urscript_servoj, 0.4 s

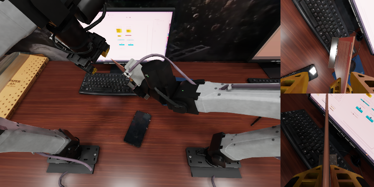R joints 60 74 43 6 22 -17, 253 32 205, 74 54 -40, 67 -62 40, 4. L joints -35 77 95 -85 -12 -91, 239 152 299, 44 -4 -90, 76 -51 40, 50. Camera -99 -3 580, 59 3 -81, 2 -100 -2
servoj([1.0435, 1.2996, 0.7492, 0.1085, 0.3852, -0.2880]) # right
rq_move(243) # right
servoj([-0.6154, 1.3441, 1.6608, -1.4836, -0.2153, -1.5942]) # left
rq_move(120) # left

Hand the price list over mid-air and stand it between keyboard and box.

servoj([1.0533, 1.3563, 0.8694, 0.1151, 0.1840, -0.3808]) # right
rq_move(255) # right
servoj([-0.6395, 1.3846, 1.7185, -1.5100, -0.2605, -1.6495]) # left
rq_move(121) # left
